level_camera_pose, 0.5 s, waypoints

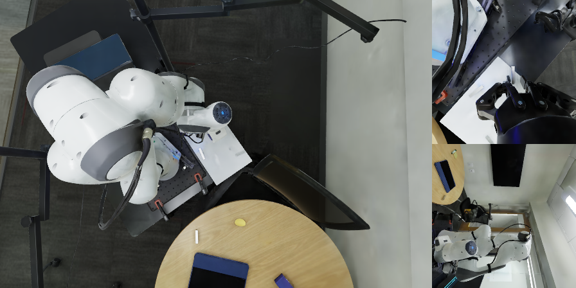R -85 1012 206, -30 95 8, 24 0 97, 33. Camera 1067, -1 99 12, 100 1 0
R479753302470595508524500597033

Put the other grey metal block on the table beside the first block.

R476761302469595508524500597033
